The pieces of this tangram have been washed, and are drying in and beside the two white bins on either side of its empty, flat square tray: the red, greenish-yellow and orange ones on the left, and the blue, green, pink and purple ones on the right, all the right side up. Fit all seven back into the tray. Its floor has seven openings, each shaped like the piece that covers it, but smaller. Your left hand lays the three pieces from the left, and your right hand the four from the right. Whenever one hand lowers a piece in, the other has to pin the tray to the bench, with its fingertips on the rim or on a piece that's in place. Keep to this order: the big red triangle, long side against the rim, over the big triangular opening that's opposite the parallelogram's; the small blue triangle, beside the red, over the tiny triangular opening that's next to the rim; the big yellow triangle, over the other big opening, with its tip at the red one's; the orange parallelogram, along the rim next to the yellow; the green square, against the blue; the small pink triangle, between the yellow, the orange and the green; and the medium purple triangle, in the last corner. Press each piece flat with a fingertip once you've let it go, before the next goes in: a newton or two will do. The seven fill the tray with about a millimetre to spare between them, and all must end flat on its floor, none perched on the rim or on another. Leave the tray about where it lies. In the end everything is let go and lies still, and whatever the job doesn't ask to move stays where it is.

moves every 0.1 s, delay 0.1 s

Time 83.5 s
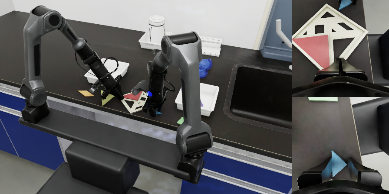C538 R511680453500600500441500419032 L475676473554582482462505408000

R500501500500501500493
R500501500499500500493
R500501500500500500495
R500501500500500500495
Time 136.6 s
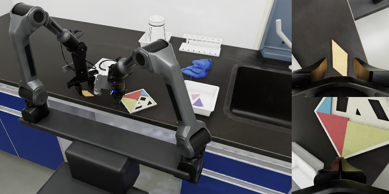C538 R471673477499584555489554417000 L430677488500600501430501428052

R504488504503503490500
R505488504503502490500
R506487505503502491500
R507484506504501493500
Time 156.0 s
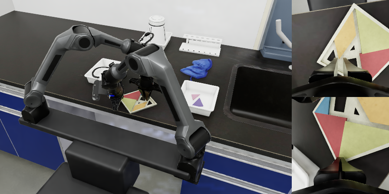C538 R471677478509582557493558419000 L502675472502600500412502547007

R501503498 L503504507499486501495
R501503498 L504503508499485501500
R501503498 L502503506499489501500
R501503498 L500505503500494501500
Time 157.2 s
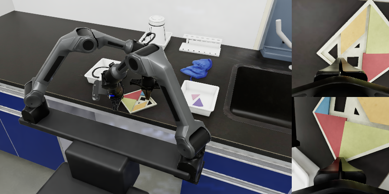C538 R471677478509582557493558419000 L504676474501600500405501530000

R501503498 L498507501
R501503498 L498506501
R501503498 L498505501
R501503498 L498505501
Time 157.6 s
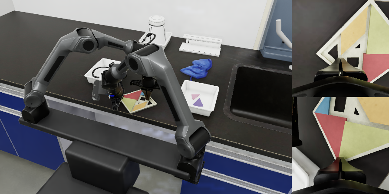C538 R471677478509582557493558419000 L504677474501600500405501530000

R501503498 L499504501
R501503498 L499503501
R501503498 L499502501
R501503498
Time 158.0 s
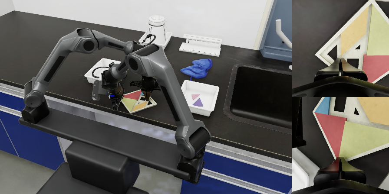C538 R471677478509582557493558419000 L504678474501600499404501530000

R501504498 L499501500
R501503498 L498501499
R501503498 L498501498
R501503498 L498499498
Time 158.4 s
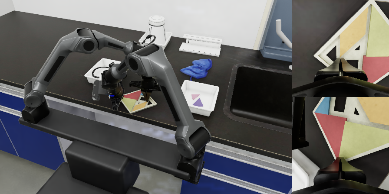C538 R471677478509582557493558419000 L503679474500600499404501529000

R501503498 L498499497
R501503498 L497499497
R501503498 L497498496
R501503498 L496498495
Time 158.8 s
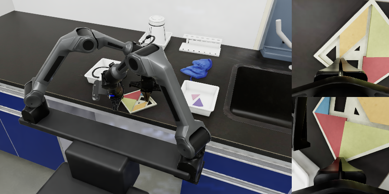C538 R471677478509582557493558419000 L503679474502600500404502529000

R501503498 L496499495
R501503498 L497499495
R501503498 L497498494
R501503498 L497498493
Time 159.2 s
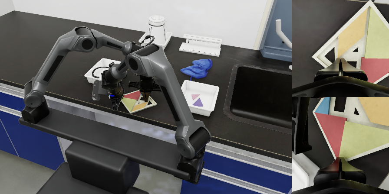C538 R471677478509582557493558419000 L502679474502600500404502528000

R501503498 L497498493
R501503498 L497498493
R501503498 L498498494
R501503498 L499498495
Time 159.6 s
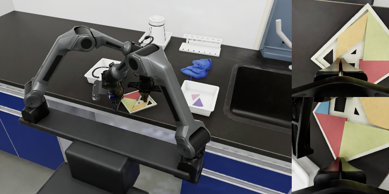C538 R471677478509582557493558419000 L501679473501600500404501528000

R501503498 L500498496
R501503498 L500498495
R501503498 L502498498
R501503498 L504497500
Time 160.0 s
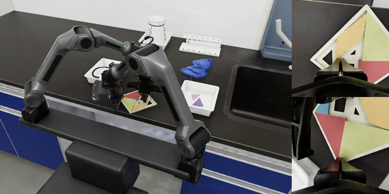C538 R471677478509582557493558419000 L501679472501600500404501529000

R501503498 L504495500
R501503498 L504494500
R501503498 L502493500
R501503498 L502492500
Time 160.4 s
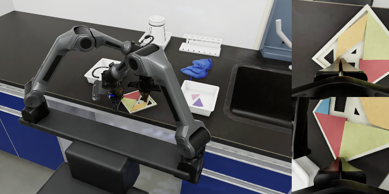C538 R471677478509582557493558419000 L501678472501600500404501529000

R501503498 L502493500
R501503498 L502494501
R501503498 L502495501
R501503498 L502495501
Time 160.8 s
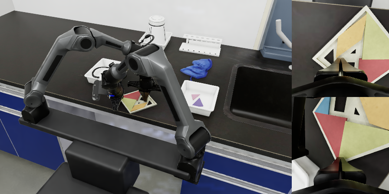C538 R471677478509582557493558419000 L501677472500600500404500529000

R501503498 L502495501
R501503498 L502495501
R501503498 L502496501
R501503498 L501497500
R501503498
R501503498
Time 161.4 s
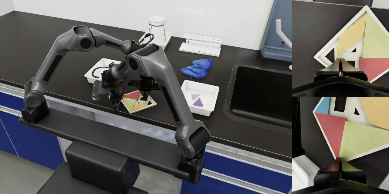C538 R471677478509582557493558419000 L502676472501600500404501529000

R501503498
R501503498
R501503498
R501503498 L502500500500508500500
R501503498 L503500500500515500500
R501503498 L504500499500521501500
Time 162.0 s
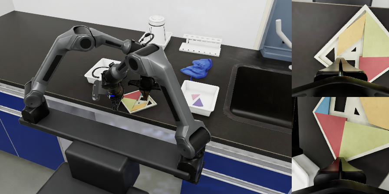C538 R471677478509582557493558419000 L502676473501600500406501533000

R501503498 L504502498500523501500
R501503498 L504505498500523501500
R501503498 L503506497500523501500
R501503498 L504506496500523502500
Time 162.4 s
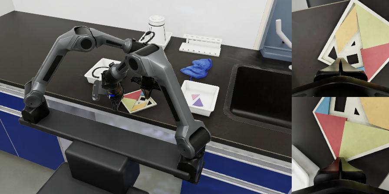C538 R471677478509582557493558419000 L504675473502600500417501555000

R501503498 L504505496500524502500
R501503498 L504505496500524501500
R501503498 L504505497500524501500
R501503498 L503507498500516501500
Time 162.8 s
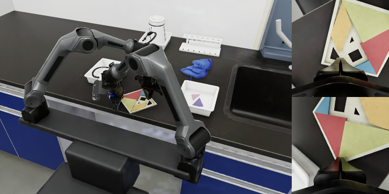C538 R471677478509582557493558419000 L505675472501600499434501575000

R501503498 L502508497500508501500
R501503498 L500509497
R501503498 L500509498
R501503498 L500509499
